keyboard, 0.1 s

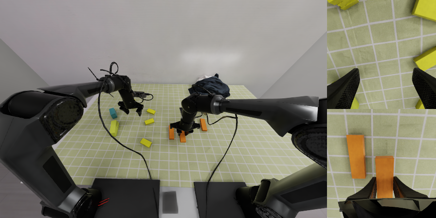R 106 453 245, -2 100 0, 100 2 1, 28. L -180 433 371, 1 100 3, 98 -1 -19, 74. Camera 504, 1 73 68, 100 -1 0

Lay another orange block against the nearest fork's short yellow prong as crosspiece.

R> a12 s7 x28 L> a8 s6 q2
